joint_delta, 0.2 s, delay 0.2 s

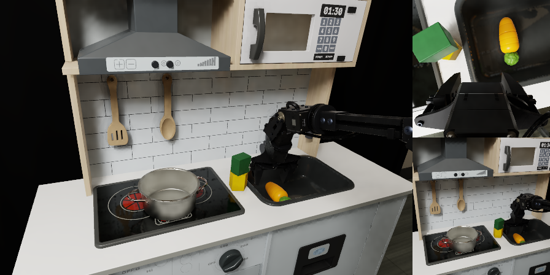R joints -5 -8 23 -5 56 13, 306 -39 119, 31 -10 -94, -26 -96 2, 54. Camera -94 294 419, 84 -38 -40, -40 -92 4

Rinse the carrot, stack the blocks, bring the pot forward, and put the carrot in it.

R393598462575464299501
